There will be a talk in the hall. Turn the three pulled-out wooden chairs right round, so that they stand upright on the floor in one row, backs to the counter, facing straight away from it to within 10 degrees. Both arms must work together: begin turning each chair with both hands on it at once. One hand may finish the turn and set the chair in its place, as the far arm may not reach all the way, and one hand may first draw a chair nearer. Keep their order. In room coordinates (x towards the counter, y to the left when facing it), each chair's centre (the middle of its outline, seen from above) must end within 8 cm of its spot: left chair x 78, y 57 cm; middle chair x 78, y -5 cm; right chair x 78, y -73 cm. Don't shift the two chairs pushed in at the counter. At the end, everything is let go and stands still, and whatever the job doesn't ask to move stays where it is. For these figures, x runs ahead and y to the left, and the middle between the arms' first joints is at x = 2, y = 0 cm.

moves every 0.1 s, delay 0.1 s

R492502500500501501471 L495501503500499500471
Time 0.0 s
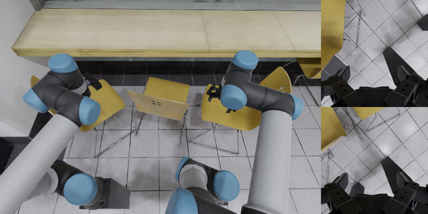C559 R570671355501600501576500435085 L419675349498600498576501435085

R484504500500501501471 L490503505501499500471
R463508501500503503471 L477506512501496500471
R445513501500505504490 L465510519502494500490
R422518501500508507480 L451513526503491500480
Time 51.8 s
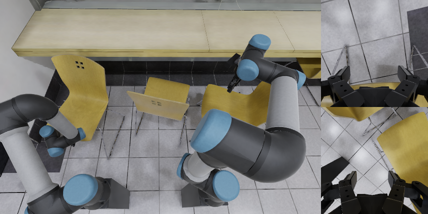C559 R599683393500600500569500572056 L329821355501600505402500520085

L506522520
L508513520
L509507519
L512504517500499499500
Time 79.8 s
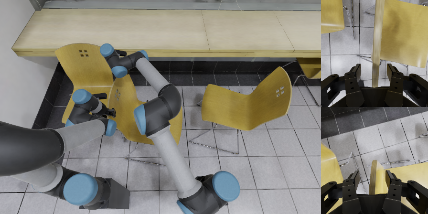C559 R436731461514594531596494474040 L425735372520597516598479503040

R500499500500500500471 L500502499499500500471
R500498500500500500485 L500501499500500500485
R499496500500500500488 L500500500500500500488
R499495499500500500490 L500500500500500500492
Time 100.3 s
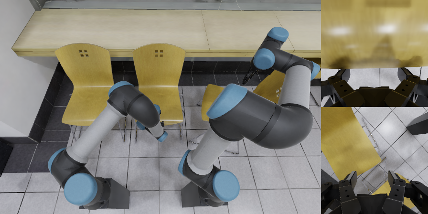C559 R623685408499600499431499427056 L492828395499600497600501500085

L500455488
R503513498502499499520 L501449491
R506527496504498498520 L501447494500500498500
R512553491509496496520 L504438498
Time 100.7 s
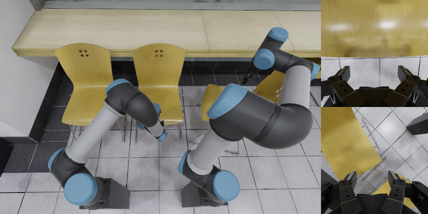C559 R623686408500600499431499427056 L492819393499600497600501500085

R517574487513494494520 L507429502500500496500
R522591483518491492511 L512415506500500494500
R525603481522489490500 L515404509500500493500
R527609479525488489500 L519394512501499492500
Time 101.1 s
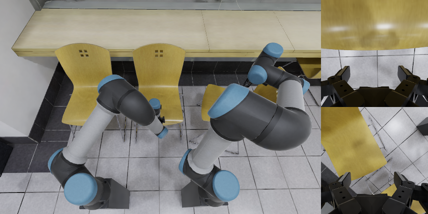C559 R627702406503600509435509424076 L494803394502600497600498500085

R528612477527486488500 L522388514501499491500
R527612476529486487500 L525384516501499491500
R527611476530485486500 L527382517501499491500
R526608476530485485500 L528380518501499490500
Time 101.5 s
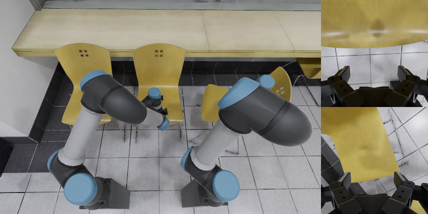C559 R634730401510595531445531422076 L500778398509600498600491501085

R525608476531484485500 L529379519501499490500
R525607476531484485500 L530379520501499490500
R524608476532484485500 L530378520501499490500
R523607476532484485500 L531378521501499491500
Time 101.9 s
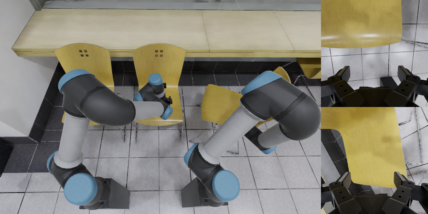C559 R641755397515583554459555427076 L507750402517599499599483501085

R521606476532484485500 L531378521501499491500
R518603477530485485500 L531378521501499491500
R516599479529485486500 L530378520501500491500
R514595481526486487500 L530377520501500491500
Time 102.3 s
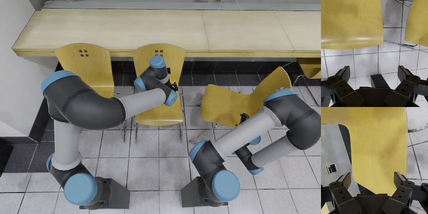C559 R648780392515564575475576440076 L515721408524597500597476502085

R512592483525487488500 L529377520501500492500
R509584487521489489500 L527384518500499493500
R507576489519491491500 L525392516500499494500
R504559493514493493500 L519412512500499495500
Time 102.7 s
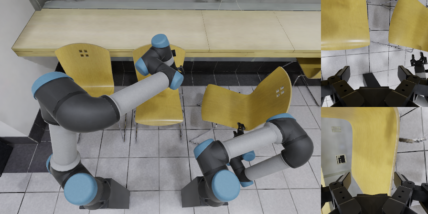C559 R651802389511546588489589455076 L522693413530595501595470502085

R502545495511495495500 L515430509500500496500
R501529497507497497500 L509453505
R500517498504498498500 L505471503
R500509499 L502484501
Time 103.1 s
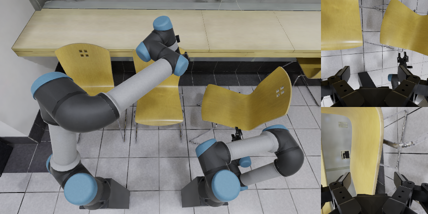C559 R652814388509536593496593464076 L526675416533594501594467502085

R500504499 L501492500
L500496500
hold
hold
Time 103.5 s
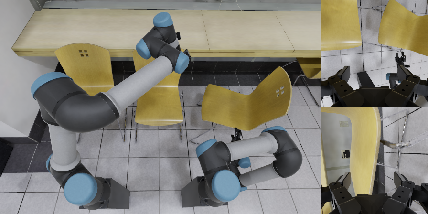C559 R652816387508535593496594465076 L527672416534594501594466502085

hold
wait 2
R500501504
R499502508
R497505516500501500500
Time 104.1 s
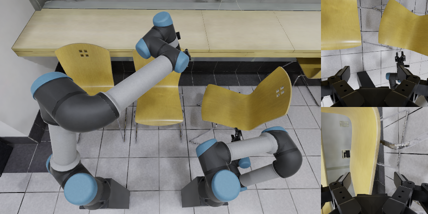C559 R652816387509535593497594465076 L526672416534594501594466502085

R494507522
R495509528
R497511532
R499512534
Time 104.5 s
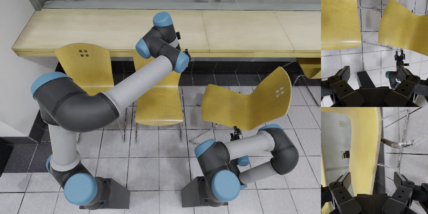C559 R651818392509535593497594465076 L526672416534594501594466502085

R501512535
R501511530
R501509525
R500506518
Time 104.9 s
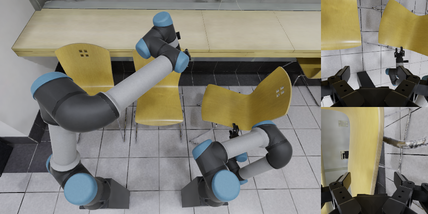C559 R652820399509535593497594466076 L527672416534594501594466502085

R499504512
R499503507500500500460
R499502505500500500460
R499501503500500500460
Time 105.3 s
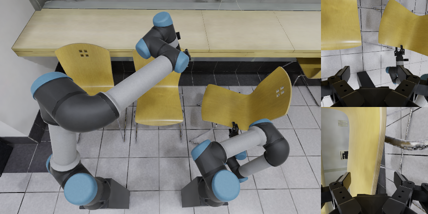C559 R652821403509534593497594466076 L526672416534594501594466502085

R499501502
R499500501500500500460
R499500500500500500460
R499500500500500500466
